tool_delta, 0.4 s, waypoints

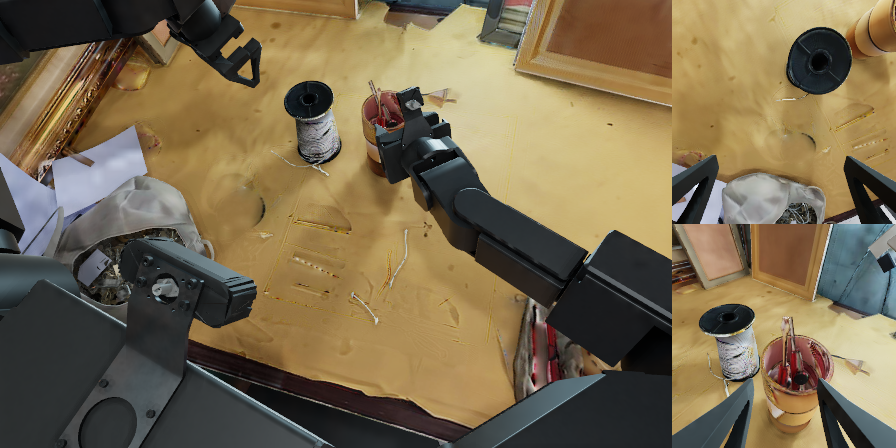R 26 581 478, -35 31 88, 93 -3 38, 49. L -216 507 556, 15 98 15, 70 0 -71, 99. Base. Camera 759, -10 88 47, 99 11 0

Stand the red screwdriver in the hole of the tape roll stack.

R524527447502503500501 L500500500499499500501 B500500500
